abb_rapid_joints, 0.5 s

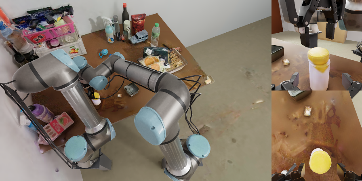R joints 137 -62 84 -111 -90 -46, 351 271 138, 0 0 -100, -100 -5 0, 68. L joints -55 -122 -101 -114 73 -7, 378 314 74, -55 -75 -37, -81 59 0, 87. Camera -152 8 1055, 49 -1 -87, -2 -100 0
T_ROB_R: MoveAbsJ [137.4,-62.5,83.5,-110.9,-90.1,-45.6], vmax, fine, tool0;
T_ROB_R: g_MoveTo 67.9;
T_ROB_L: MoveAbsJ [-54.7,-121.7,-101.4,-114.1,72.7,-7.1], vmax, fine, tool0;
T_ROB_L: g_MoveTo 87.1;

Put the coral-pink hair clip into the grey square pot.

T_ROB_R: MoveAbsJ [136.3,-63.2,83.9,-110.9,-89.8,-45.4], vmax, fine, tool0;
T_ROB_L: MoveAbsJ [-54.7,-121.1,-101.2,-114.7,72.8,-7.0], vmax, fine, tool0;
T_ROB_L: g_MoveTo 87.5;
